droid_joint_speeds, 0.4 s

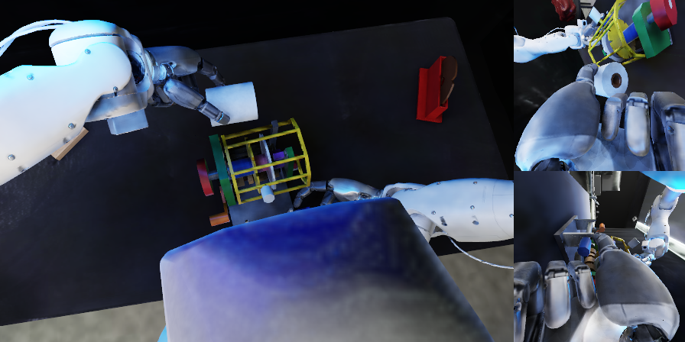R joints 85 -52 -53 103 -21 -12 28, 269 -75 57, -30 93 -19, -70 -8 71, 41, tips -51 -69 203, -48 -122 203, -26 -75 100, -5 -78 94, 13 -85 83. L joints 120 -46 -31 99 -29 22 -24, 436 68 260, -42 -50 -76, 87 3 -50, 59, tips -51 63 199, -51 135 200, -25 76 99, -4 78 94, 15 84 84. Camera 175 37 814, 25 -3 -97, -13 -99 0

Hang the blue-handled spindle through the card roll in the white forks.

[-0.04, -0.03, 0.05, 0.00, -0.04, 0.00, -0.02, 1.00, 0.014, -0.029, -0.009, 0.014, 0.038, -0.010, 0.000, 0.000, 0.000, 0.000, 0.000, 0.000, 0.000, 0.000, 0.000, 0.00, 0.00, 0.00, 0.00, 0.00, 0.00, 0.00, 0.84, 0.000, 0.000, 0.000, 0.000, 0.000, 0.000, 0.000, 0.000, 0.000, 0.000, 0.000, 0.000, 0.000, 0.000, 0.000]
